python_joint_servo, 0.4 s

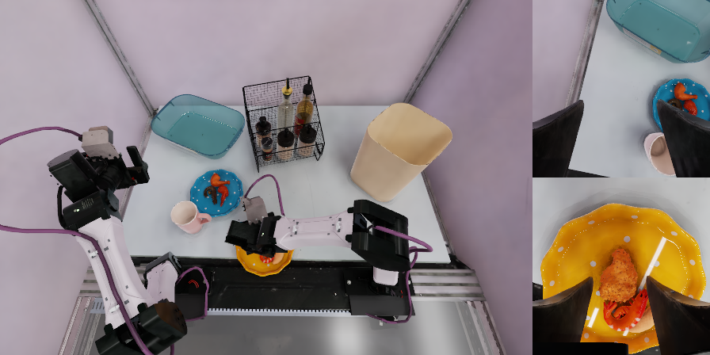R joints 78 108 69 -35 27 55, 128 50 34, 50 15 -85, 32 -95 2, 62. L joints 33 49 56 -36 21 11, 255 409 275, 89 14 -43, 16 -99 0, 85. Camera -124 8 849, 51 3 -86, 1 -100 -3
right.servo_j([1.353, 1.885, 1.200, -0.610, 0.470, 0.953])
right.gripper.move(0.062)
left.servo_j([0.584, 0.855, 0.983, -0.634, 0.370, 0.196])
left.gripper.move(0.085)

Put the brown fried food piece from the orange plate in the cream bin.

right.servo_j([1.349, 1.902, 1.183, -0.570, 0.469, 0.945])
left.servo_j([0.584, 0.855, 0.981, -0.634, 0.370, 0.196])
left.gripper.move(0.086)
